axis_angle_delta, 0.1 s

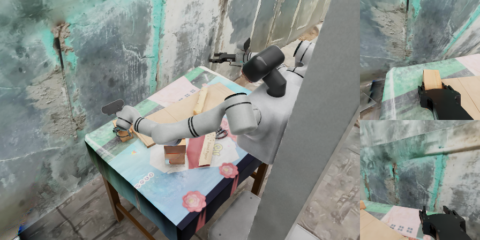R 516 -329 184, 93 25 -27, 25 -97 -2, 64. L 570 294 47, 59 -29 -75, -29 -95 14, 59. Camera -319 825 1040, 50 -53 -69, -72 -69 0

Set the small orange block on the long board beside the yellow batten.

left position: 0.0 -0.1 0.2; gripper: 1.9
